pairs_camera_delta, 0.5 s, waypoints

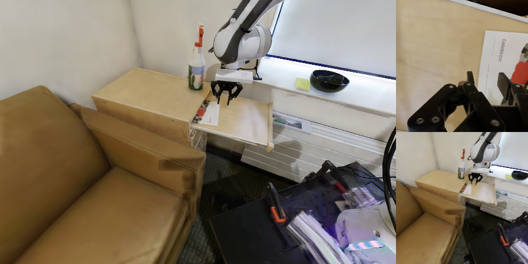R 117 -139 748, -7 73 68, -99 -12 3, 41. Camera 486, 4 -72 -70

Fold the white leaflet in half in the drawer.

position x=-9 y=-3 z=+36 rotation rx=+1.2 ry=+2.7 rz=+0.8
